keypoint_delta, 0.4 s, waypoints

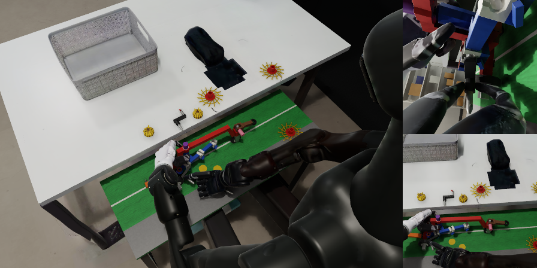R -53 951 441, -99 11 10, 13 96 23, 13, tips 0 92 166, -1 128 182, -14 93 121, -32 100 124, -51 106 119. L -52 912 518, 63 71 33, -46 -1 89, 20, tips -3 102 162, -4 146 168, 12 111 112, 28 109 113, 48 110 110. Camera 882, 0 84 55, 100 0 0

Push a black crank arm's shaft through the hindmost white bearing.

R500500502498487497501513504t500498501i500503501 L504501502514499479494499514t500500500i500500500m500500500r500500500l500500500
